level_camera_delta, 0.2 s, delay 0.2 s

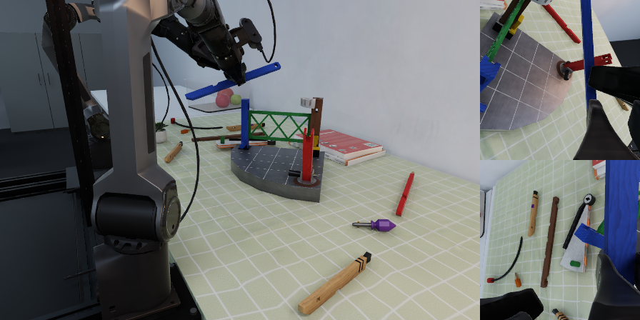R -3 80 844, 30 61 73, 38 63 -68, 19. L -59 46 885, 76 47 -45, -9 -62 -78, 23. Camera 337, 0 34 94, 100 0 0

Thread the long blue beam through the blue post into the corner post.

R514476511512504501481 L501503499498501501501
